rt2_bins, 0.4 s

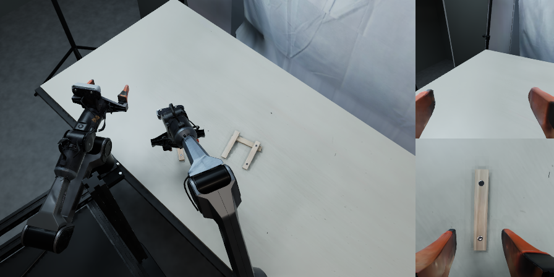R 211 161 53, 14 17 -98, 82 -58 2, 45. L 154 395 202, 84 52 -17, 52 -85 0, 100. Camera -161 -305 1074, 38 35 -86, 68 -73 0

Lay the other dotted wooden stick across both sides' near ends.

0 130 130 123 128 128 128 138 128 128 128 128 128 128 0
